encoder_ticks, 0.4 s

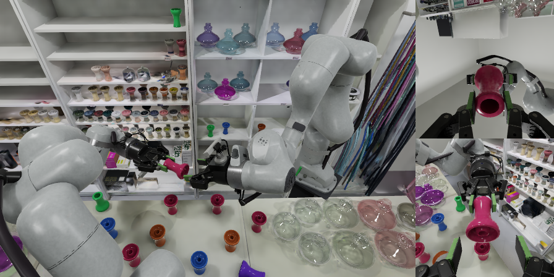R joints 60 6 29 -124 -83 114 125, 220 111 524, 90 23 -38, 25 -97 0, 80. L joints 11 42 -39 -97 -36 64 -47, 313 144 504, -97 -26 -1, 26 -97 0, 43. Camera -206 473 1136, 53 -55 -65, -72 -69 0
2727,2121,2382,635,1100,3343,3471,80,2168,2525,1603,947,1635,2771,1512,43

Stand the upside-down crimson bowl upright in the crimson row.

2713,2175,2355,673,1059,3371,3481,80,2168,2525,1603,947,1635,2771,1512,3
